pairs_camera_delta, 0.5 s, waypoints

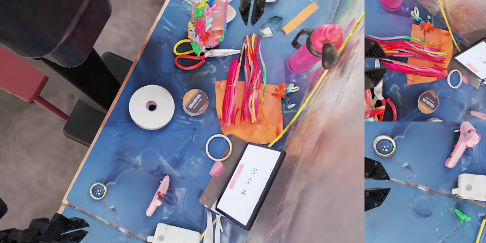R -279 299 729, 30 22 93, -14 97 -18, 13. L 195 -295 756, 1 71 71, -100 1 0, 14. Camera 875, 0 -18 -98

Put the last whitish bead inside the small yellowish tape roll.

done
